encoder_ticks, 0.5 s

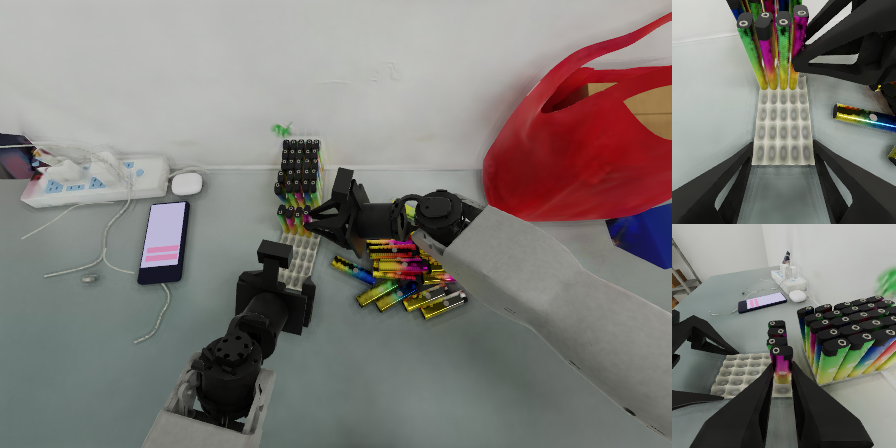R joints -22 -27 53 82 -26 -7 36, 521 92 52, 18 92 -36, 97 -23 -10, 21. L joints -25 8 -11 -113 2 41 -1, 431 134 13, 70 -15 -70, -22 -97 -1, 69. Camera 287 50 532, 43 0 -90, -1 -100 -1
1801,1742,2654,2984,1753,1963,2458,21,1766,2136,1924,765,2075,2518,2035,69

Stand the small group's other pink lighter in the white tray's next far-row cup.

1804,1734,2652,2993,1751,1961,2459,47,1765,2136,1924,765,2077,2524,2035,65
